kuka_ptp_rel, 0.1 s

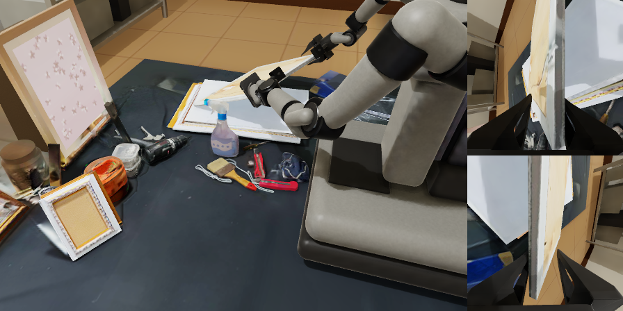R joints -26 84 -66 -58 3 -32 10, 308 -617 193, 70 -8 -71, 68 -23 69, 45. L joints -21 -12 -58 -63 -46 5 -26, 458 -294 184, 33 -75 -58, -67 24 -70, 45. Camera 199 784 814, 22 -73 -64, -96 -29 0

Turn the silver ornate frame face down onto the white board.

R: PTP_REL {A1 3.18, A2 -2.89, A3 2.96, A4 4.13, A5 -1.87, A6 -2.35, A7 1.02}
R: GRIP(56.2)
L: PTP_REL {A1 1.36, A2 -1.22, A3 1.43, A4 4.57, A5 -2.08, A6 -3.65, A7 2.35}
L: GRIP(56.1)
